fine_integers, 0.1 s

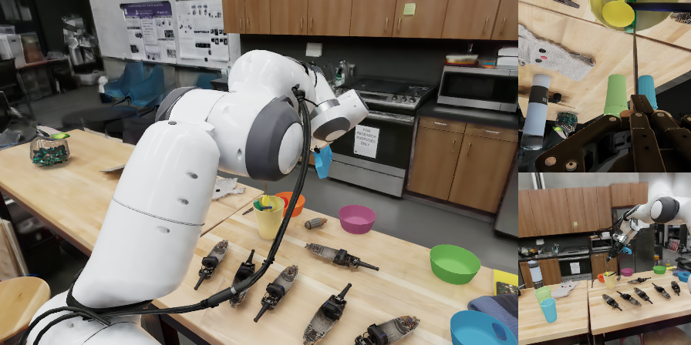R 673 178 236, -14 74 -65, -97 -23 -5, 3. Camera -125 -305 676, 76 48 -43, 52 -85 -4
67332,17830,23609,-19351,14927,8404,256

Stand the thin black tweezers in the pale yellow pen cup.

68268,17058,20278,-19794,15201,8756,5
